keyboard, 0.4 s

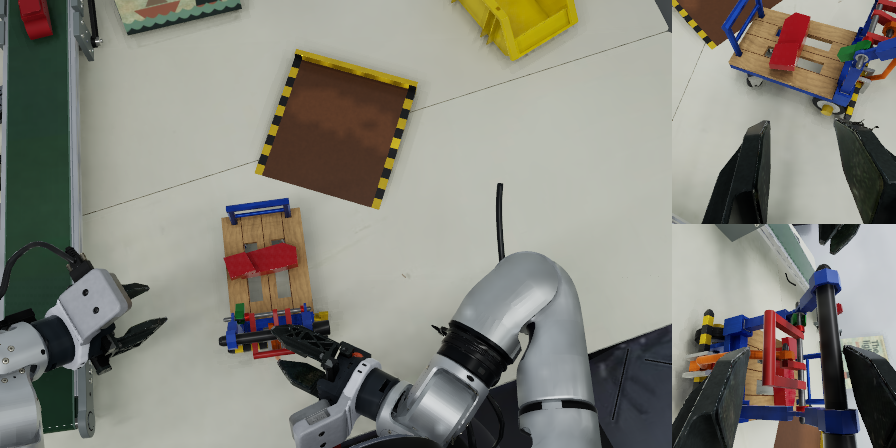R -56 797 141, -84 29 45, -6 -89 46, 54. L -202 782 184, 62 63 46, 56 5 -83, 36. Camera 947, 0 94 34, 100 0 0

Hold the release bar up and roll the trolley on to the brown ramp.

L> a14 f17 s11 q2 l1 x2
